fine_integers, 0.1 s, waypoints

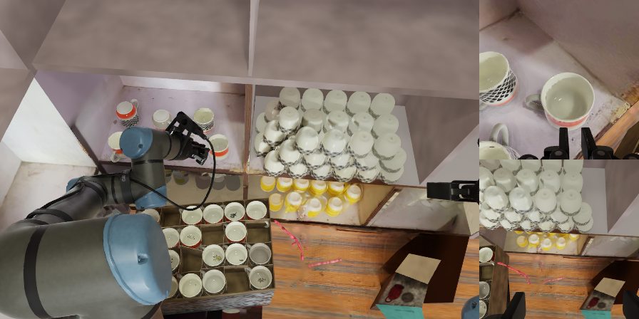R 372 -372 431, 48 -1 -88, -1 -100 1, 88. L 666 139 104, 44 -44 -78, -71 -71 0, 15. Camera 79 26 1027, 51 0 -86, 0 -100 0
37210,-37232,43083,30326,-158,7708,8760,66645,13890,10377,25369,-10548,8872,1549

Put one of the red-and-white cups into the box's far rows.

37210,-37232,43083,30326,-158,7707,8760,67036,13665,10134,25367,-10571,8898,1520
